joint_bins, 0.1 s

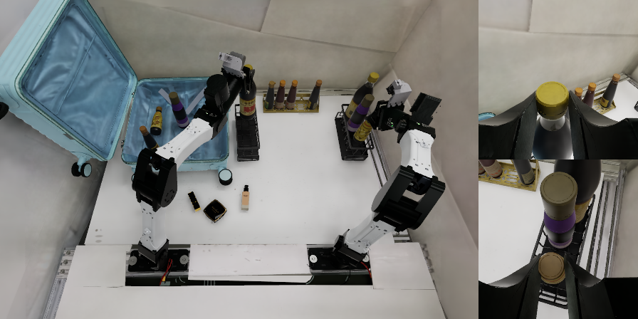R joints -30 98 81 -19 -38 -22, 451 -455 211, 86 22 -46, 23 -97 -3, 25. L joints -30 116 99 26 -1 -1, 552 -3 340, 87 -47 16, -47 -88 1, 32. Camera -151 26 953, 50 0 -87, -1 -100 -1

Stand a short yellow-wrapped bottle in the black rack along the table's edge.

128 131 126 134 127 128 0 129 131 128 132 129 129 57
